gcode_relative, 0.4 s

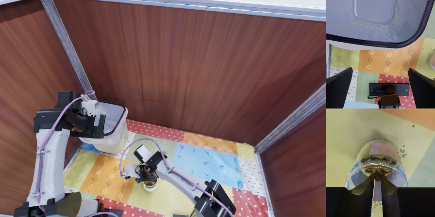R 167 11 86, -7 35 -93, 99 16 -1, 10. L 273 270 312, 49 -1 -87, -2 -100 0, 87. Camera -45 -56 871, 67 2 -74, 7 -100 3

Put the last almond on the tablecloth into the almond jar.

T1 G91 G1 X-0.1 Y-0.2 Z0.4 A0.0 B0.2 C0.1 S23.1
T2 G91 G1 X0.0 Y0.0 Z0.0 A0.0 B0.0 C0.0 S87.0
